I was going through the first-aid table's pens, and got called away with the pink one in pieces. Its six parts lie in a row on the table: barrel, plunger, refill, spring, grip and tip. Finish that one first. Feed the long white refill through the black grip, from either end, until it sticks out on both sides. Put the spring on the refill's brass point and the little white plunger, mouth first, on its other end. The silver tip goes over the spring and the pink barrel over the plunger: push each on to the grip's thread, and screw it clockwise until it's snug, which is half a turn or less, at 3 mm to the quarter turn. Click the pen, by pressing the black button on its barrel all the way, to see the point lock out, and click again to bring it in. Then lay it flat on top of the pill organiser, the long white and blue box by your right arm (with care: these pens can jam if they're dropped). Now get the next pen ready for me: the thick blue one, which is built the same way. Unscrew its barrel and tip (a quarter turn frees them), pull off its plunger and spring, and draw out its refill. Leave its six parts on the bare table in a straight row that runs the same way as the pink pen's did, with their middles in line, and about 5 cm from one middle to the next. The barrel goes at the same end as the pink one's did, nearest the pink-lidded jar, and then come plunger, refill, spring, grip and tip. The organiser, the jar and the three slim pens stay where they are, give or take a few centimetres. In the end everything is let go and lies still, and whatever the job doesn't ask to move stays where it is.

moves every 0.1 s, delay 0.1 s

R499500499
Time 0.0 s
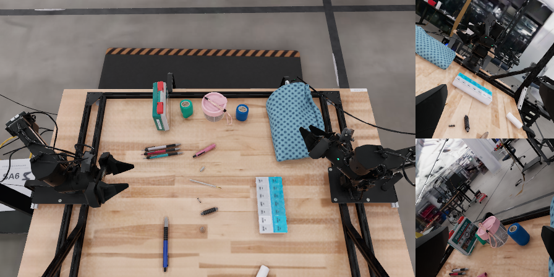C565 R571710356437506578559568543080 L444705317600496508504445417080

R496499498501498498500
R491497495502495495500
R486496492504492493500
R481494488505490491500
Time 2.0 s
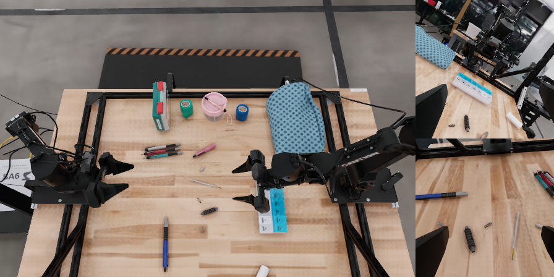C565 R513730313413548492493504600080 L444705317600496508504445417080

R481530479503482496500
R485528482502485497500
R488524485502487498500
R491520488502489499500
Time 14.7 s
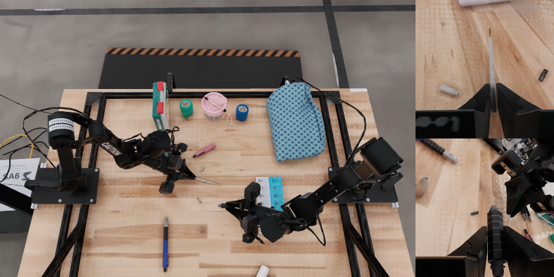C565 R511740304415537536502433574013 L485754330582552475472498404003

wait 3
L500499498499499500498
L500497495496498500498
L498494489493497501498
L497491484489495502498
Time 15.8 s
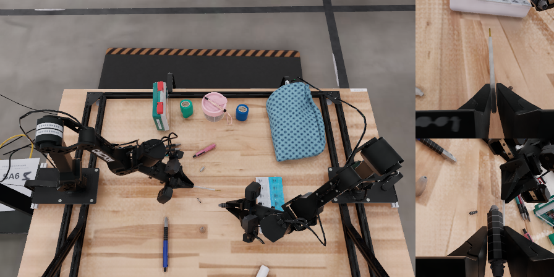C565 R511740304415537536502433574013 L483748319583548472484473405003

L491486475480492502498
L490486476481493502498
L490487479482494502498
L490489481483495502498
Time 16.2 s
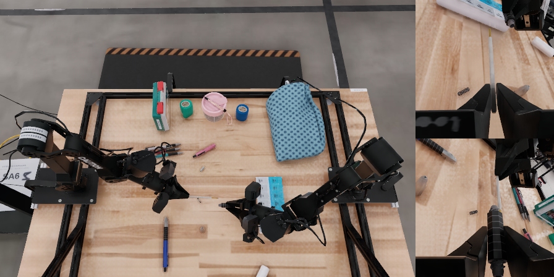C565 R511740304415537536502433574013 L480742309585543469495449414003

L491492484485496503498
L493494489489497502498
L496495493494498501498
L498499497
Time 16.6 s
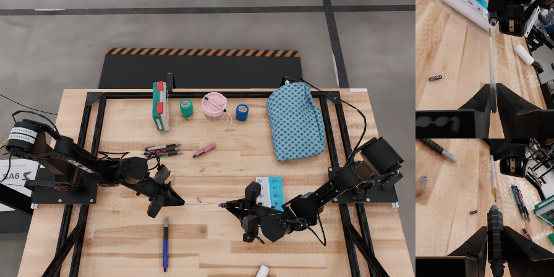C565 R511740304415537536502433574013 L477739304586539467500436423003

hold
hold
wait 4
L502500500500501499498
L506500499500502499498
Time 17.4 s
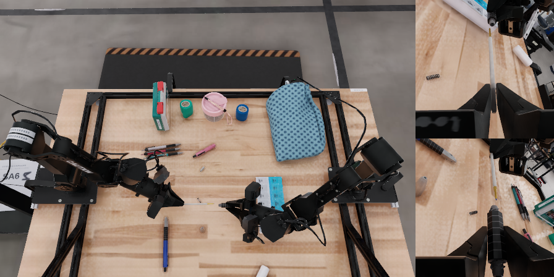C565 R511740304415537536502433574013 L477739304586539468500436423003

L507500497
L504500498
hold
hold
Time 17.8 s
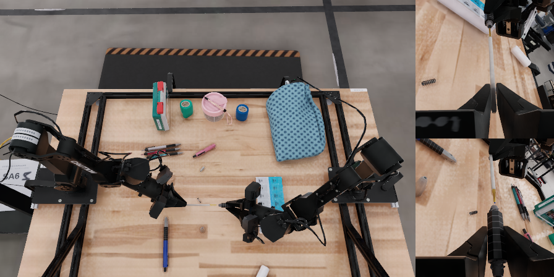C565 R511740304415537536502433574013 L479739304586539466499436424003

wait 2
L502501498
L504501498
L505500499
L505500500
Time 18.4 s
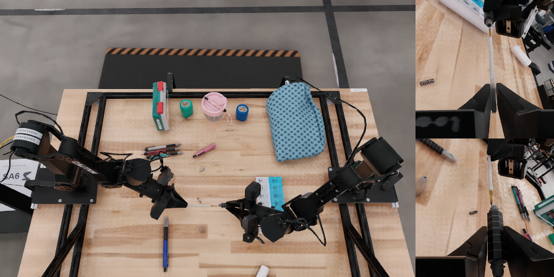C565 R511740304415537536502433574013 L480739303585539465498436423003

R496499500 L507501500
R493500501 L509500500
R491499500 L509499500
R493500500 L507500500
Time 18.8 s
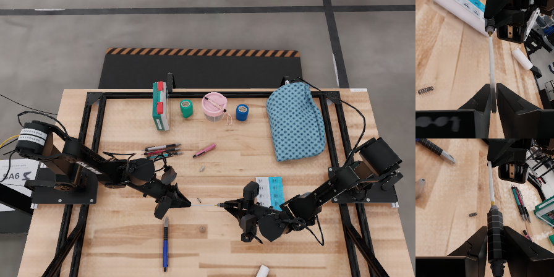C565 R509740304415537536502433574013 L483739303586539466499436423003

R494500500 L506501500
R494499500 L506500500
R494500500 L506501499
R494500500 L506501499
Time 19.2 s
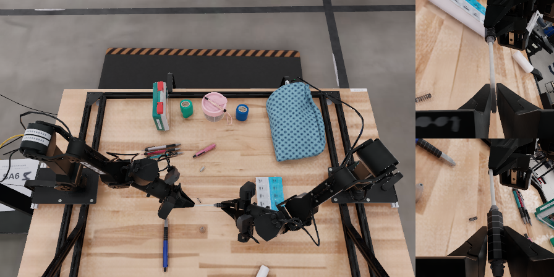C565 R506740304415538536502433574013 L486739303586539466499436423003

R494500499 L505500500
R495499500 L504500500
R496499500 L503500500
R497500500 L503500499
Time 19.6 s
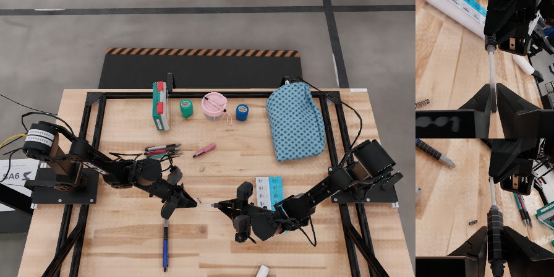C565 R505740304415538536502433574013 L487739303586539466499436423003

R497499500 L503500499
R496499500 L504500500
R496499500 L503500500
R497499500 L503500500
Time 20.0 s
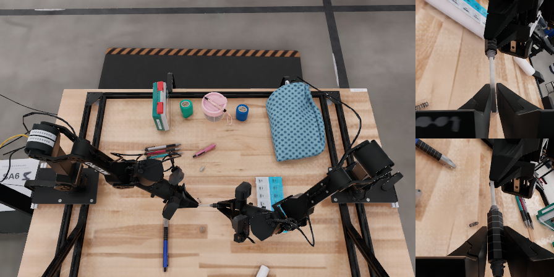C565 R504740304415538536501433574013 L488740303586539466499436423003

R496498500 L503500500
R496498500 L503500500
R496499500 L503500500
R497499500 L502500500
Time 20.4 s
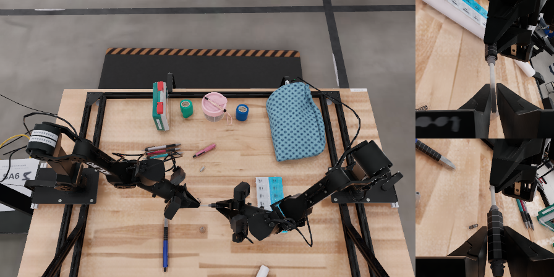C565 R503740304415538536501433574013 L489740303586539466499436423003

R497499500 L503499500
R497498500 L503499500
R497499500 L503500499
R497499500 L503500499
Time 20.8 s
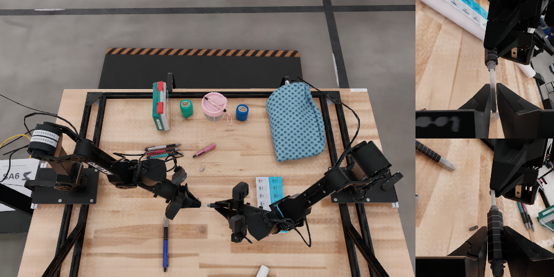C565 R502740304415538536501433574013 L490740303586539466499436423003

R498499500
hold
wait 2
L500500500500501499516
L500500500500501500516
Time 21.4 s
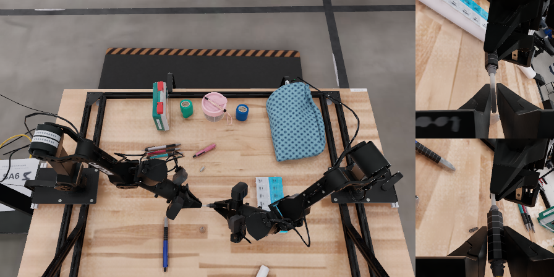C565 R501740304415538536501433574013 L491740303586539466499436423005

L500500501500500500512
hold
hold
hold
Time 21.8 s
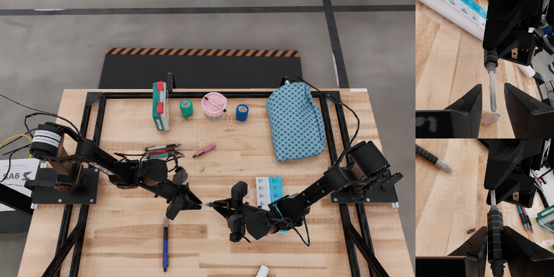C565 R501740304415537536502433574013 L491740303585539465498436423017

hold
L496496503
L493493506
L493493506
L493494505
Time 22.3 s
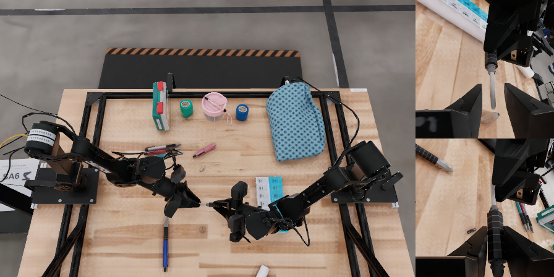C565 R501740304415537536502433574013 L489738305586539466498436424017

L492492506
L492494505
L496498503
hold
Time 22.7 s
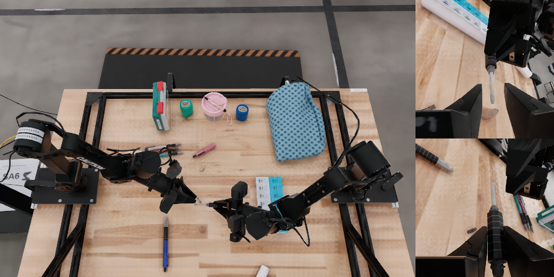C565 R501740304415538536502433574013 L487736307586539466499435424017

hold
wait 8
L500504505501499500500
L501507510502497501500
L501508513503496502500
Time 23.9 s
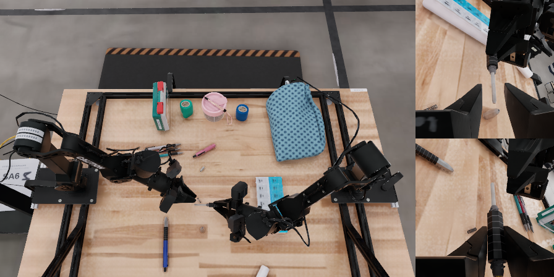C565 R501740304415538536502433574013 L487736308586539467499436423017

L501508512503496502500
L501509513503496502500
L501509513502496502500
L501509513502496501500
